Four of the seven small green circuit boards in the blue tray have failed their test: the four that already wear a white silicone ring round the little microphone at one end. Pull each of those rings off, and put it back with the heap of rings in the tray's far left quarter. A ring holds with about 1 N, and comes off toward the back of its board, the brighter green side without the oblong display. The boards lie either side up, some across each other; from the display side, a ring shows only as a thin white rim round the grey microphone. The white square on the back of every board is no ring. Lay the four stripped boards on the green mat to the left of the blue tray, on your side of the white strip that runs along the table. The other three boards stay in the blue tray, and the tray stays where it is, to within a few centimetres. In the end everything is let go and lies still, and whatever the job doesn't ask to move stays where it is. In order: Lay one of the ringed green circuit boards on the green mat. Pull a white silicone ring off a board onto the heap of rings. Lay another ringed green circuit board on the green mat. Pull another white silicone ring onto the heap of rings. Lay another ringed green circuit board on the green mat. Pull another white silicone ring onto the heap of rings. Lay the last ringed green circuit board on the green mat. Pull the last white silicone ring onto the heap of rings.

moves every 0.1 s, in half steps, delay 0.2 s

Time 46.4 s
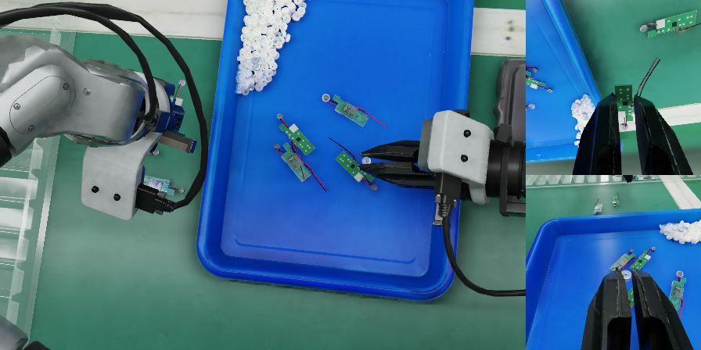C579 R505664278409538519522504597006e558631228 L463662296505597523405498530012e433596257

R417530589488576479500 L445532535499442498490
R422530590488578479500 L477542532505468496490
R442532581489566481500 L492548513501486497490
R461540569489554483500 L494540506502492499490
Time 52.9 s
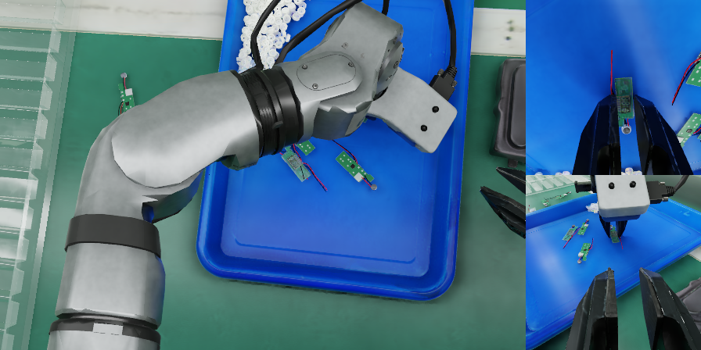C579 R534663274427528562565504576017e569633201 L506678297497600499445498416012e472615272

L495506498
L495504498
L495502498
L497484497
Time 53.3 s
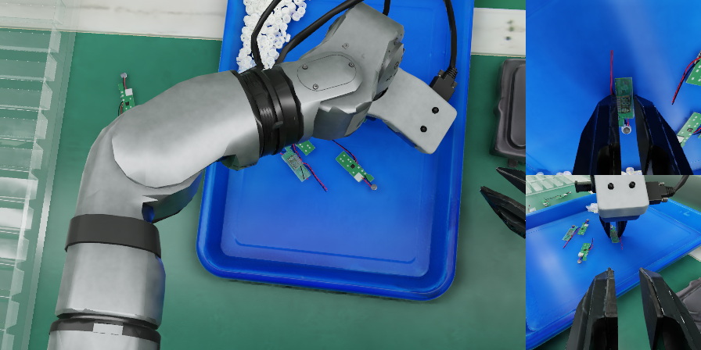C579 R534663274427528562565504576017e569633201 L505678297497600499444498417012e472615272

L497466497
L497450492502522499490
L503440490506546498490
L504454482508570497490
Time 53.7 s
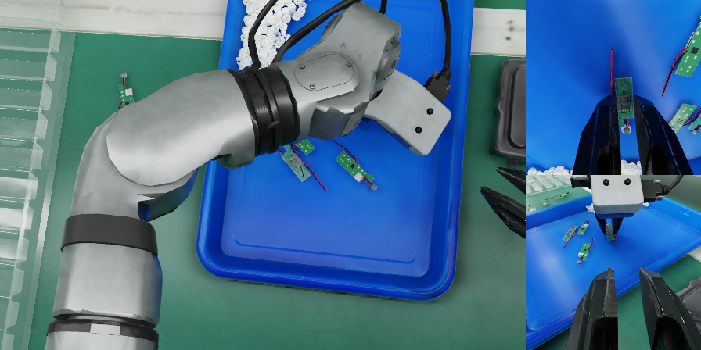C579 R534663274427528562565504576017e569633201 L503676296494600498444495417012e471614272

L505470477510582498490
L502478476510588498490
L505478477510590498490
L505478479510590498490
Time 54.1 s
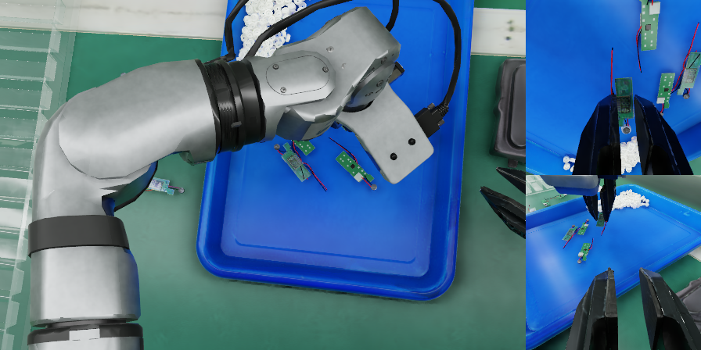C579 R534663274427528562565504576017e569633201 L502670295493600503417496444012e465609273

L505478477509590497490
L503478478509590497490e475494496
L502480476509590495490e477496495
L506478476510590492490
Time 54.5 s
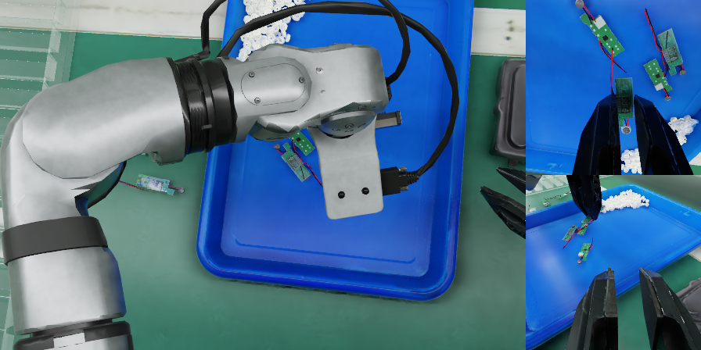C579 R534663274427528562565504576017e569633201 L502668292496599511400496493012e461606273

L504478475509590490490
R487498500500488500500 L504480475507590491490
R474498499499476498500 L501484474505588492490
R448498497501456496500 L501484474505588490490
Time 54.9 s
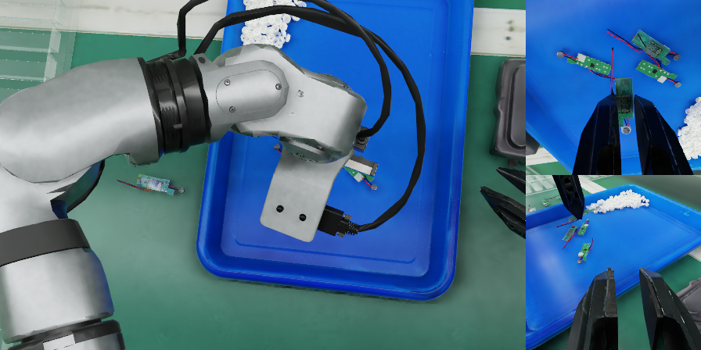C579 R534663274426528561565504576017e569633202 L503666288505599515410498544012e457605272

R432500495499442492500 L499486475507588489490e483508495
R424504491497432491500 L500486477507588489490e483514495
R424506489494428489500 L499486479507588489490
R423514487494438489500 L499482485509584488490
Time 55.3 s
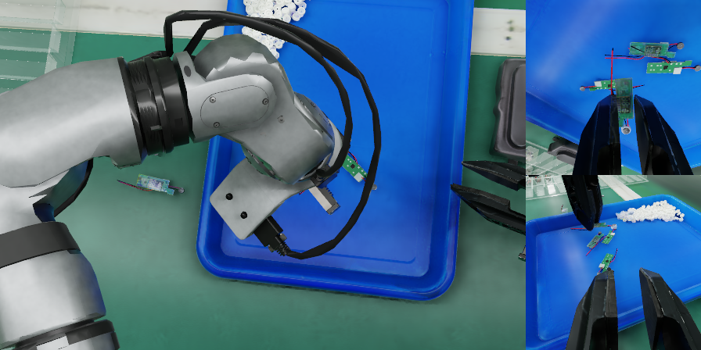C579 R525661274413528540542502591017e567633211 L503665282517598510445500584012e454604271

R426520489495448491500 L496484484509582490490
R443522491497470492500 L498484490509566490490
R458520496498486494500 L501486491508552493490
R480514497500496494500 L505490496506530494490
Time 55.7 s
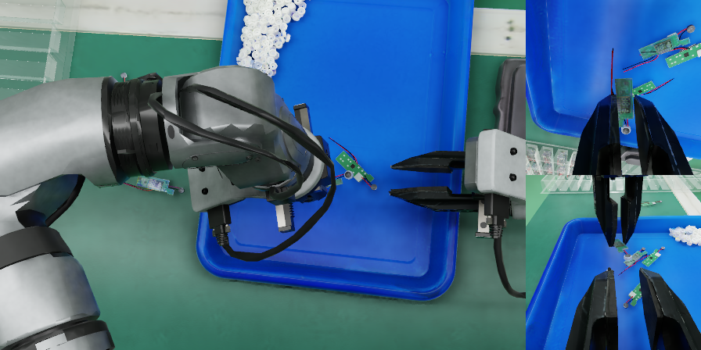C579 R511661271405531507508503600017e560632225 L503664276525597501492501600012e451606270

R486508497 L506492498503514497490e497484499
R492504496 L506492500e500486500
R495502498 L506494498
R495502498 L505496496
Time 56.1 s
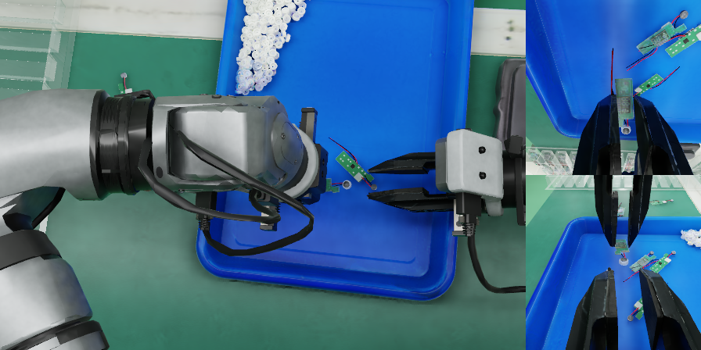C579 R508663271406533504505503600017e557633227 L503663275527596500509497600012e450605270

R495502498 L506494498
L506494500
L504494501
L503496501
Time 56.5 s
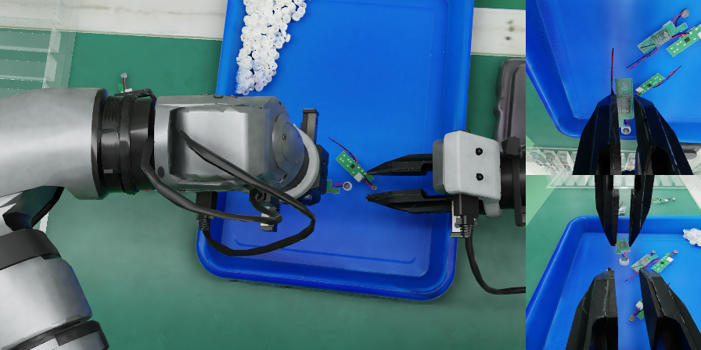C579 R508664270406534503505504600017e557633227 L503663275527596500510498599012e450604270

hold
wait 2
R499496498
R499492498
R490496497
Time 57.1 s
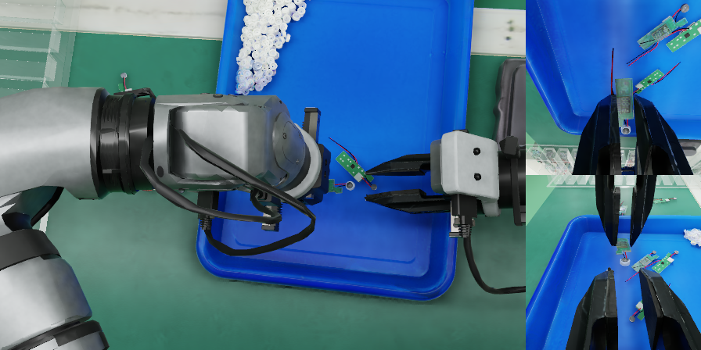C579 R508664270406534503504503600017e557632227 L503663275528596500510498599012e450604270

R485504499
R487504500
R491506499
R493506498
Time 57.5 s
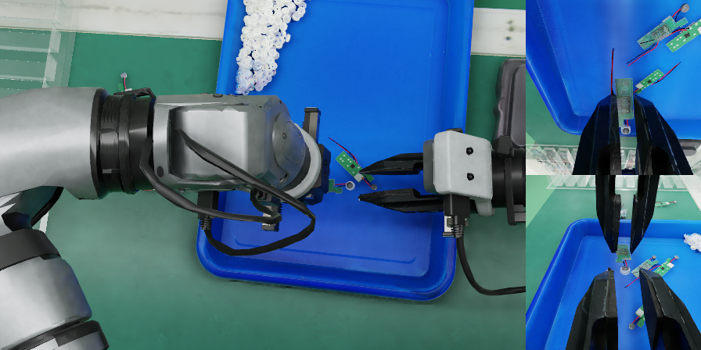C579 R506663270406534503504503600017e557632227 L503663275528596499510498599012e450604270

R495506498
R497506497
R499504498498500501495
R499504498498500501495
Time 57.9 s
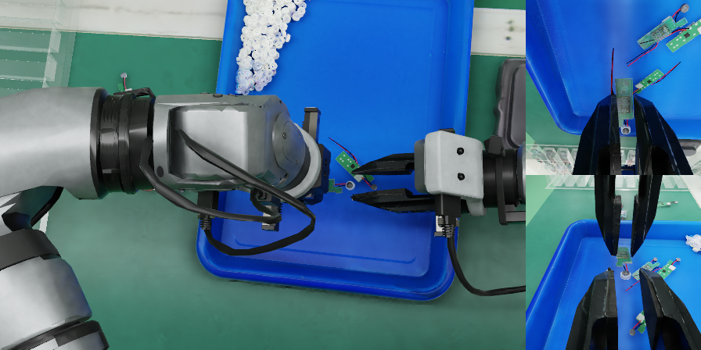C579 R505663270406535503504503600017e557633227 L503663275528596500510498599012e450604270

R499504498498500501494
R502502499500500500495
R502502499501500502495
R499502498501500502495
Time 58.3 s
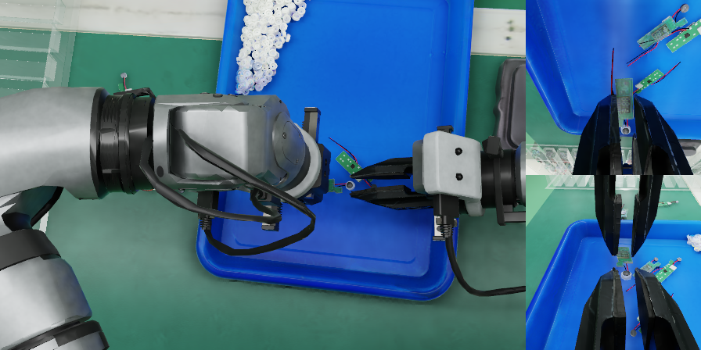C579 R504664270406534503504503600009e557633227 L503663275528596500510498599012e450604270

Re505494502
Re505492502
hold
hold
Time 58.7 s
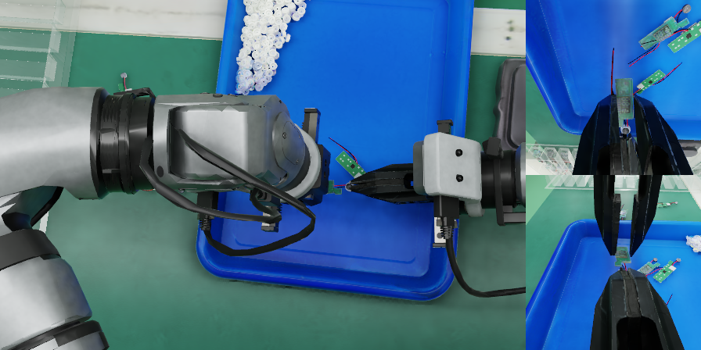C579 R504664270406534503504502600000e557633227 L503663274528596499510498599012e450604270

R504504501
R504508501
R504508501
R504510501
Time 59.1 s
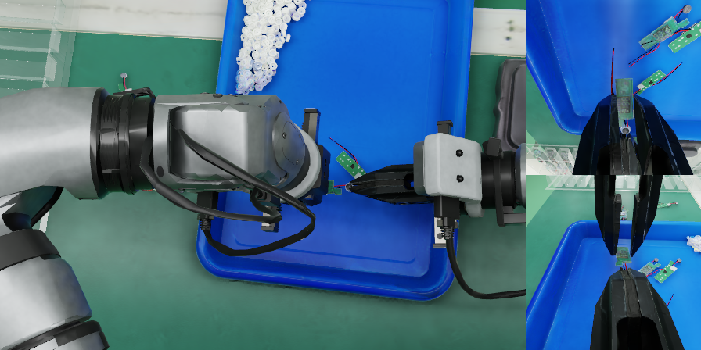C579 R504664270406533503504502600000e557632227 L503663274528596499510498599012e450604270

R506514500
R506516500
R503510501
R500504500
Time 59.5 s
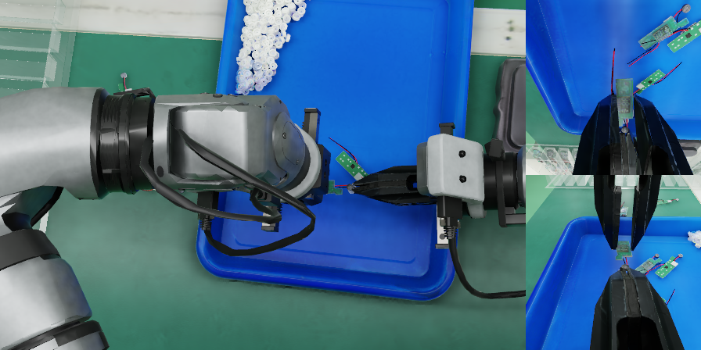C579 R505665270406533503504504600000e556633228 L503663275528596499510498599012e450604270

hold
hold
hold
hold
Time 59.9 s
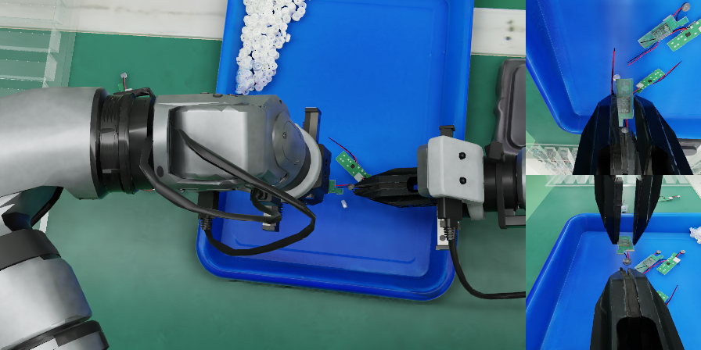C579 R505667270406533503504504600000e556633228 L504663275528596499510498599012e450604270

hold
hold
hold
L483500500
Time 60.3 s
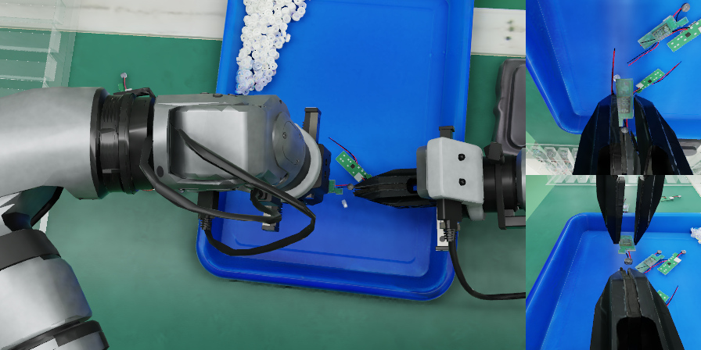C579 R505667270406533503504504600000e556633228 L504663275528596499510498599012e449604269

L465500502
L441500500496478501490
L426504495493458505490
R500504500500496487509 L423502487488438509490
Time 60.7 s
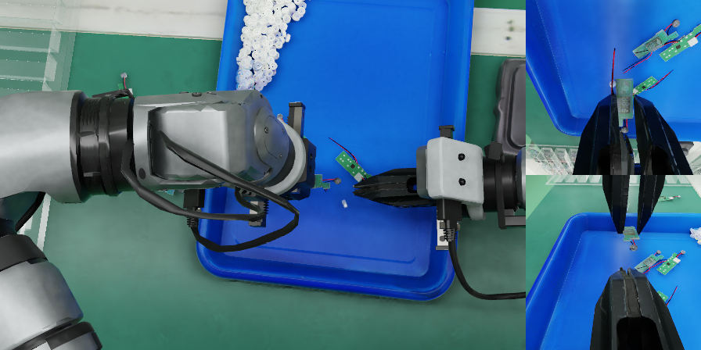C579 R505667270406534503504503600000e556633228 L499662276528596501506497600012e446603268

R500510500502490476509 L427500486486430509490
R499522498503482456515 L430500483484424510490
R499532496503478444509 L429500485483420511490
R501538496505476437505 L434502481482420509490
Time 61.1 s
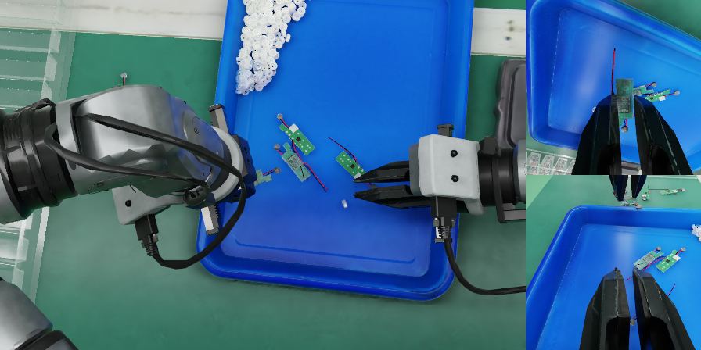C579 R506667270409542499500501600010e557631229 L484663278522597507469500595012e437601261

R502540495504478435500 L433504484482420509490
R502534495503482448500 L433506484482420509490
R502526495500488460500 L433506484482420509490
R504516499501494478500 L431504485483418511490
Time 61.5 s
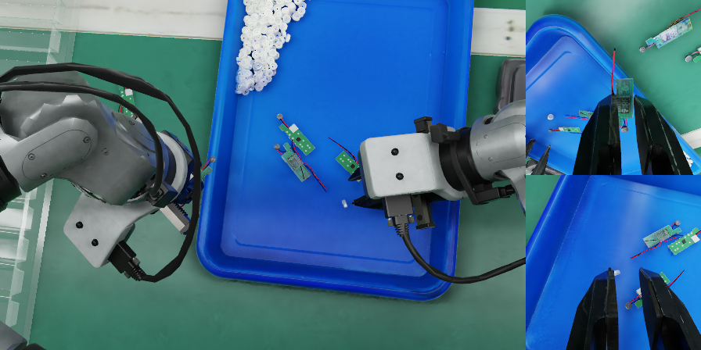C579 R508673270431572490485500599017e556625235 L470662278511599509428502569012e431598254

R502508499500498489500 L429504485483418511490
L426512484482416509490
L422518485484418508490
L445542488488442507490
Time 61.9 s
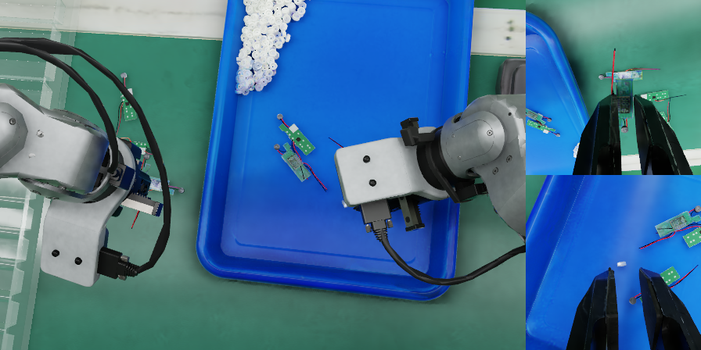C579 R509675269442581487480502598017e554623237 L455663278502600504404500527012e427596248

L469562492491466503490
L489560493494486502490
L490548495499492503490
L492536495
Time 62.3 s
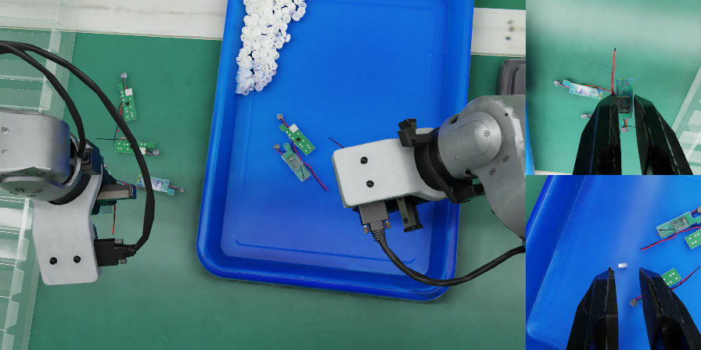C579 R508675269443581487480502598017e554623237 L446670277498600498400498495012e426596246

L494532494
L494520494
L493512492
L492508490496500501514
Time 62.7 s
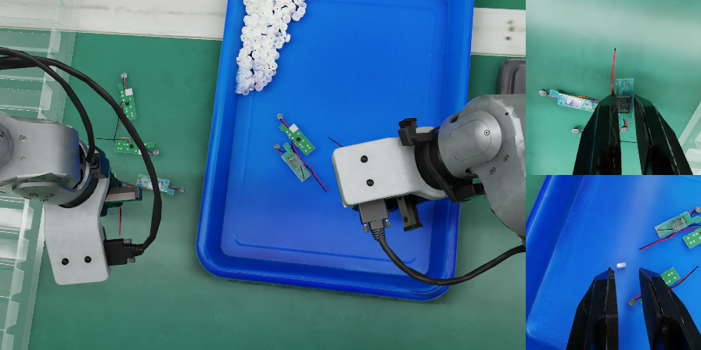C579 R508675269443581487480502598017e554623237 L446675277498600499400498493012e427598248

L494506489496500501514
L494506489496500501511
L494506489
L497506491
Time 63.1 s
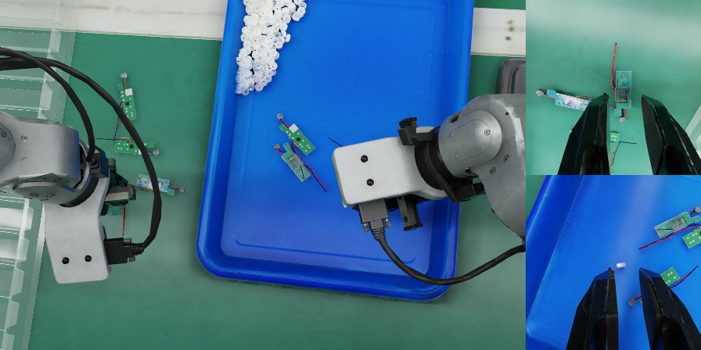C579 R508675269443581487480502598017e554623237 L446675277498600500400498493024e427598249

L498504494
hold
hold
hold
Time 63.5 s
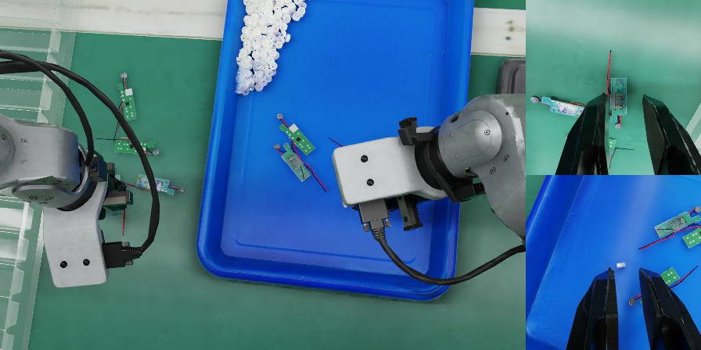C579 R508675270443581487480502598017e554623237 L445676276498600498400497493025e427598248

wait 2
R497508499499496498500 L500482500
R495516498501492497500 L500464500
R494522496501494497500 L502436499
R495526491 L506420500
R492526490 L508426497
R495524491 L509442497
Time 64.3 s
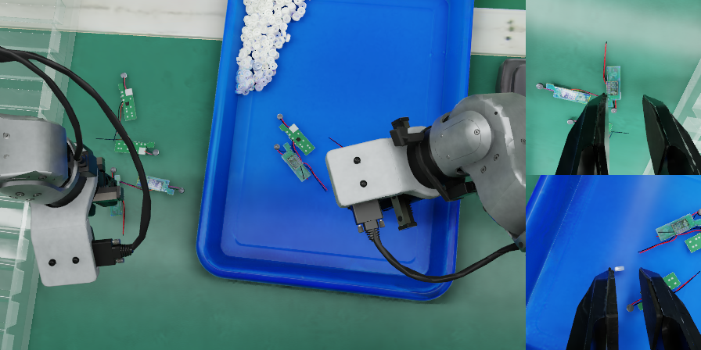C579 R507677270444581486478501598017e552623238 L444669277496600499400496493025e426596246

R497520492 L508466497
R497516492 L506482500
R497512492 L503492503
R500508494 L503494503
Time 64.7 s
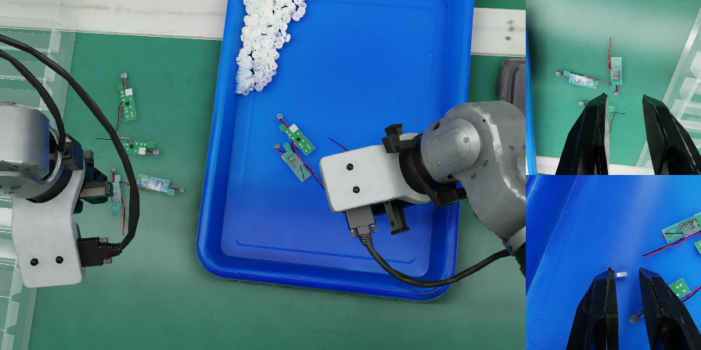C579 R506680269444582487478501598017e551625237 L445661276497600498400497494025e425594243

R500508494497498499495 L503494503
R500506494497498499495 L503494503
R502506495497498499494 L503496503
R501504496500500500495
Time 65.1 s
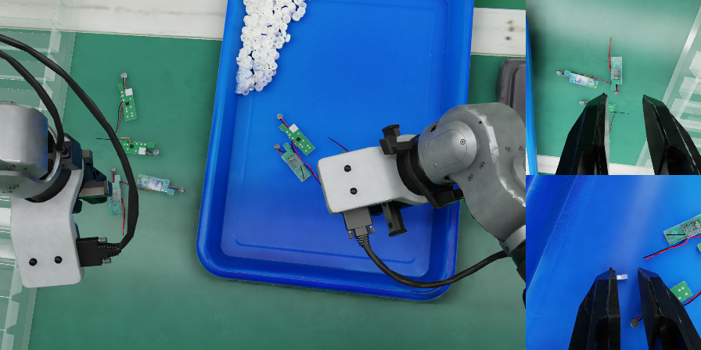C579 R506681269444582486478501598014e550625237 L445660276497600498400497494025e425594243

R501502497500500500495
R501502497500500500495
R501502497498500501495
R501502497500500500495
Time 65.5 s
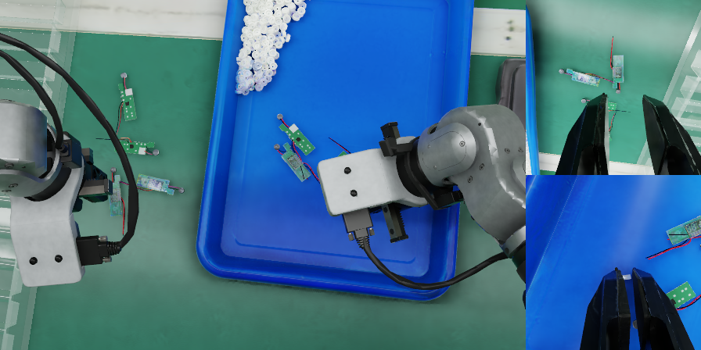C579 R506681269444582486478501597007e551625237 L445660276498600498400498493025e425594242

R501502497500500500506
hold
hold
hold
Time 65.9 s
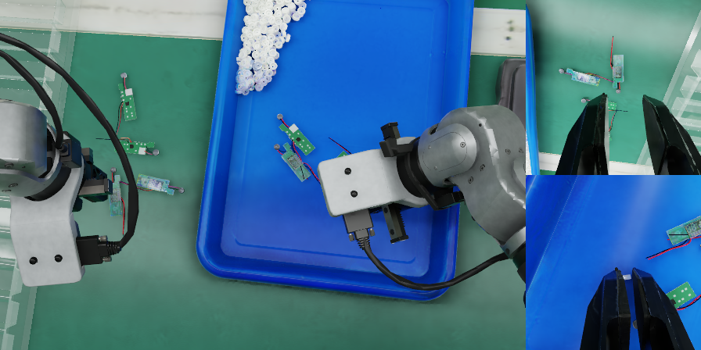C579 R506681269444582487477500597007e551625237 L445660276498600498400498493025e425594242

R500482500
R500462500
R480452528503524508500
R457448558507550519500
R444462582510572526500
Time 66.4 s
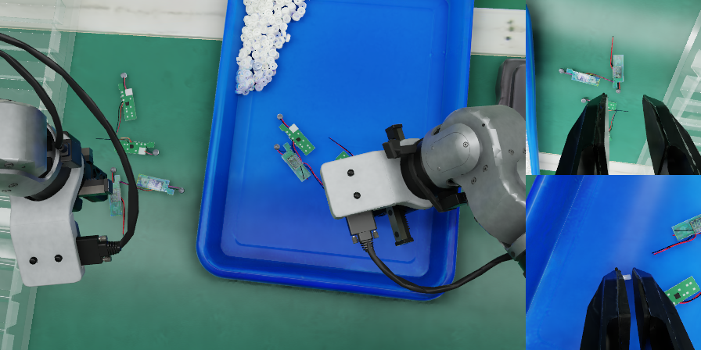C579 R507679268445582486479502598007e552625237 L445660276498600498400498493025e425594242

R441474589511580530500
R443484591511584530500
R448484593510586528500
R454484595510588528500
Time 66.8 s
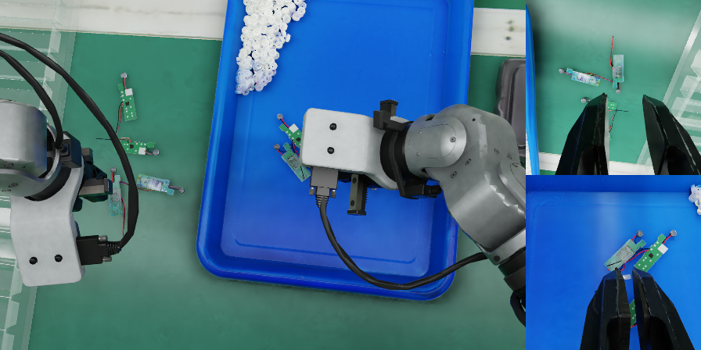C579 R496676280435575515520498598007e549627237 L445660276498600498400498493025e425594242

R454486595510588528500
R463496592509580524500
R467502584507570521500
R480514562506544511500
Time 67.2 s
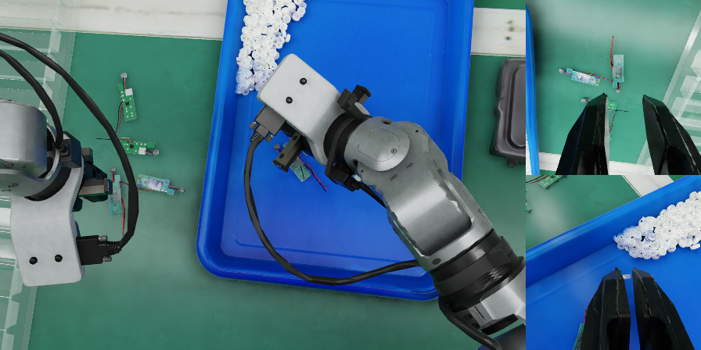C579 R484675297441563551566500575007e537633236 L445660276498600498400498493025e425594242

R490520544506522504500
R501514525506508498500
R499506509
R501502502501500497514
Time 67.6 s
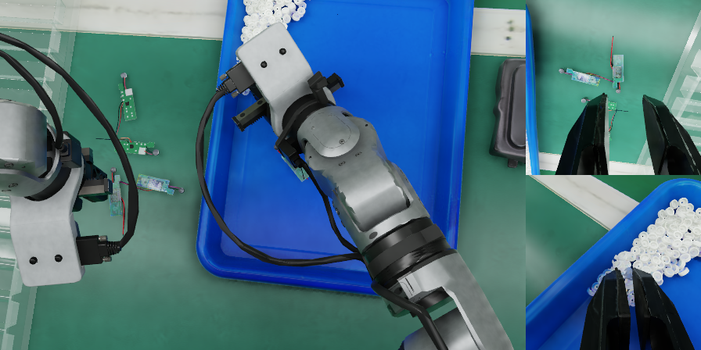C579 R479677307451557566582504557007e524630238 L445660276498600498400498493025e425594242

R502502499501500497510
R502502499501500497505
hold
hold
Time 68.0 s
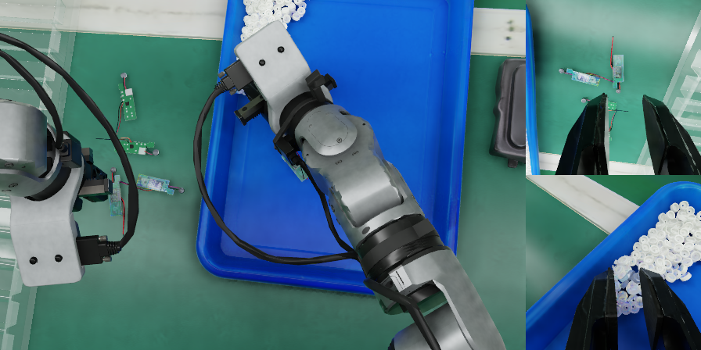C579 R479677308451556567582504557017e523629239 L445660276498600498400498493025e425594242

hold
hold
hold
hold
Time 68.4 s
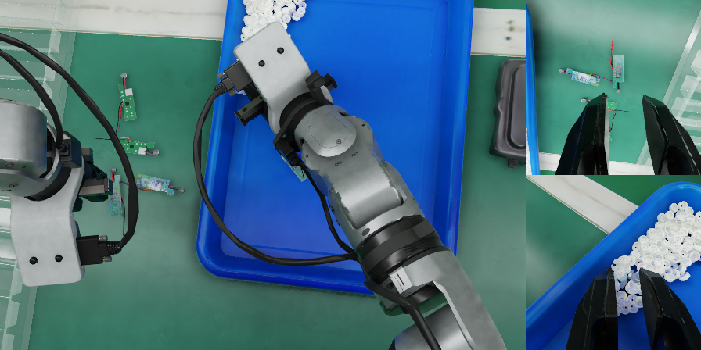C579 R479677308452556567582503557017e523629238 L445660276498600498400498493025e425594243

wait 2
R511490500
R523478500
R542458491
R544438486
R545426465505494507500
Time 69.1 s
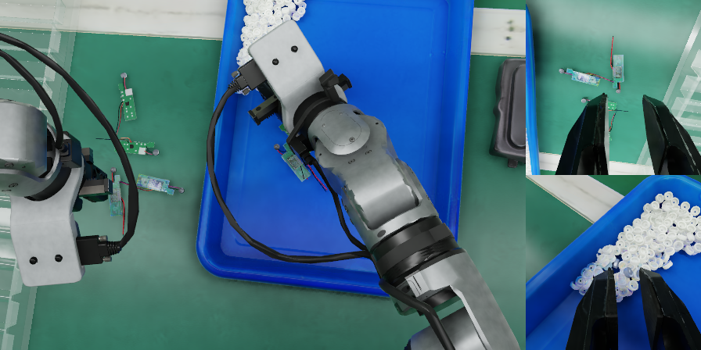C579 R484678307455559567583502555017e528631237 L445660276498600498400498493025e425594243

R550432444505494507500
R550438437505494507500
R540438441507494508500
R527446458505496509500
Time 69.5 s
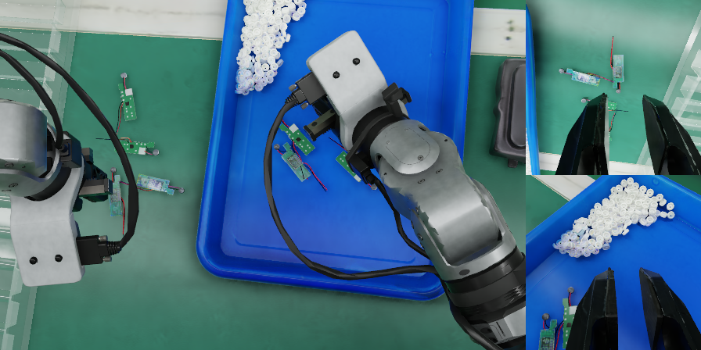C579 R498671300456561566583501555017e541637232 L445660276498600498400498493025e425594243

R521456471505498509500
R507468489505498509500
R499476498505498509500
R495482504505500507500
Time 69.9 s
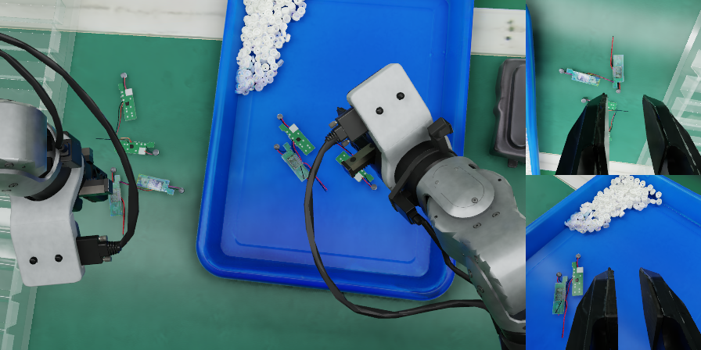C579 R504665292454560565582501557017e548639226 L445660276498600498400498493025e425594243

R493482505505500507500
R496484506505500507500
R496484506505500507500
R496486506505500507500
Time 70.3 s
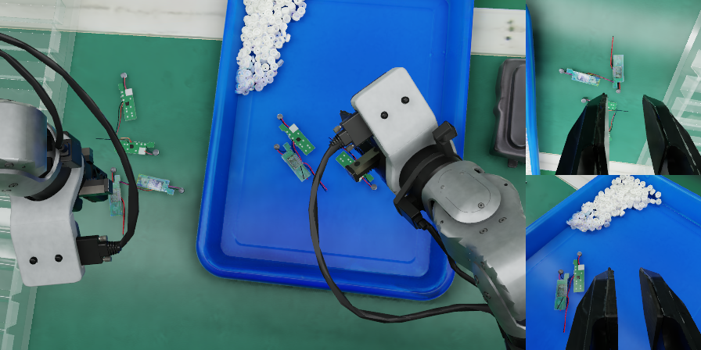C579 R504665292453560565582502557017e549639226 L445660276498600498400498493025e425594243

R497492503
R496494501
hold
hold
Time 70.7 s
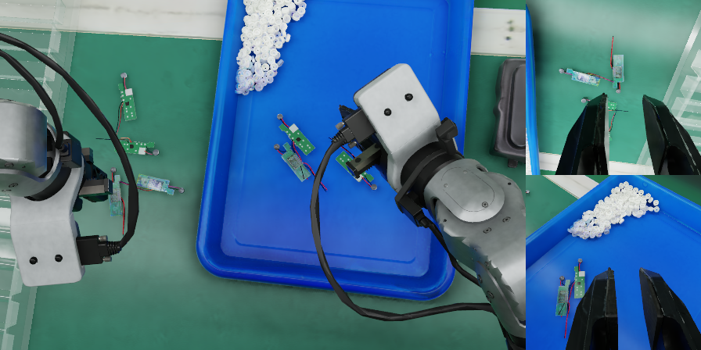C579 R504663293452557567582503557017e549639226 L445660276498600498400498493025e425594243

hold
hold
hold
hold
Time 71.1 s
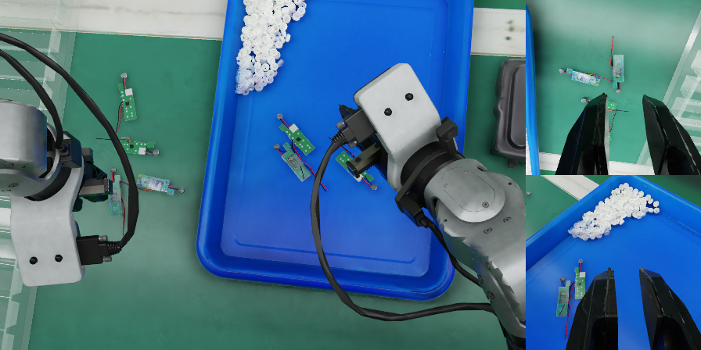C579 R504663293452557567582503557017e549639226 L445660276498600498400498493025e425594243

hold
hold
hold
hold
